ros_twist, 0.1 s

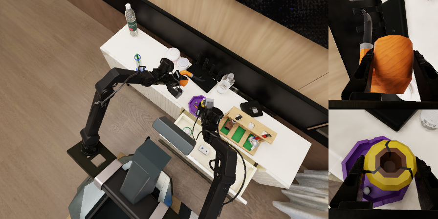R 531 -13 258, 73 47 -49, 54 -84 0, 56. L 527 158 338, 67 -43 -60, -55 26 -80, 50. Camera 120 -45 1140, 25 21 -94, 64 -77 0

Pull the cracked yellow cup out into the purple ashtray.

right_twist: {linear: {x: 0.001, y: 0.004, z: -0.112}, angular: {x: -0.01, y: 0.03, z: 0.02}}
right_gripper: {position: 0.015}
left_twist: {linear: {x: 0.000, y: 0.000, z: 0.000}, angular: {x: 0.00, y: 0.00, z: 0.00}}
left_gripper: {position: 0.008}
